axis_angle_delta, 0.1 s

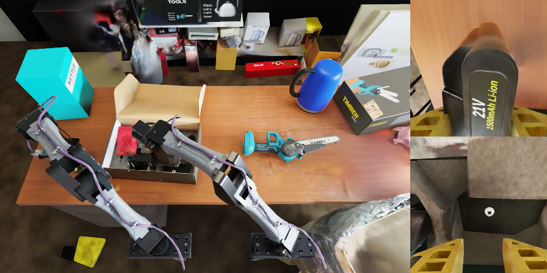R 279 191 93, 10 3 -99, -9 -100 -4, 29. L 271 530 111, -10 0 -99, 99 -7 -10, 34. Camera -83 35 923, 49 2 -87, 0 -100 -2

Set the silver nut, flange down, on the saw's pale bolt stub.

right position: -0.3 -0.6 -3.8; rotation: -0.71 0.70 0.11 4.6; gripper: 2.9
left position: 0.0 0.0 0.0; rotation: -0.28 0.34 -0.90 0.1; gripper: 2.9
